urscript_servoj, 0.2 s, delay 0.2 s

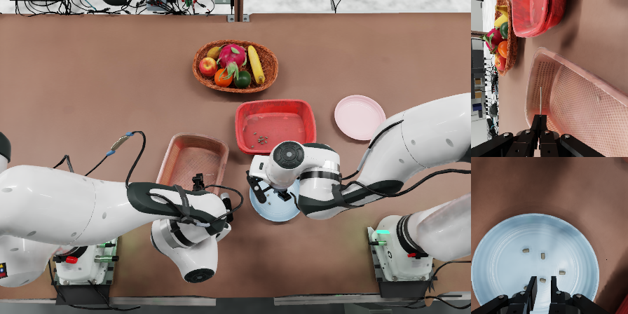R joints 23 9 44 -146 -18 151 -35, 162 -112 67, 3 -1 -100, 88 47 2, 21. L joints -78 6 -15 -146 67 115 -61, 180 139 137, 82 8 -57, -57 -6 -82, 4. Camera -89 23 1049, 35 0 -94, -1 -100 0
servoj([0.3932, 0.1613, 0.7740, -2.5551, -0.3138, 2.6441, -0.6084]) # right
rq_move(194) # right
servoj([-1.3571, 0.1034, -0.2551, -2.5549, 1.1654, 2.0026, -1.0676]) # left
rq_move(243) # left

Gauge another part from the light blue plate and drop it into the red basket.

servoj([0.4474, 0.2640, 0.7116, -2.5204, -0.4073, 2.6782, -0.5282]) # right
rq_move(255) # left
